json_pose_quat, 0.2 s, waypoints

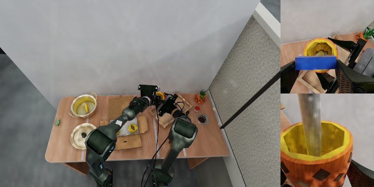R 435 -192 104, 83 45 -34, 56 -62 55, 82. L 392 -138 190, 59 -44 -68, -33 -89 30, 56. Camera -122 -37 1001, 56 -2 -83, -3 -100 0
{"right": {"position": [0.435, -0.192, 0.104], "rotation": [0.038, 0.692, 0.435, 0.575], "gripper": 0.082}, "left": {"position": [0.392, -0.138, 0.190], "rotation": [0.206, 0.910, -0.102, 0.345], "gripper": 0.056}}

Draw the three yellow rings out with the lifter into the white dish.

{"right": {"position": [0.435, -0.191, 0.104], "rotation": [0.037, 0.692, 0.436, 0.575], "gripper": 0.060}, "left": {"position": [0.396, -0.143, 0.186], "rotation": [0.207, 0.909, -0.102, 0.346], "gripper": 0.040}}
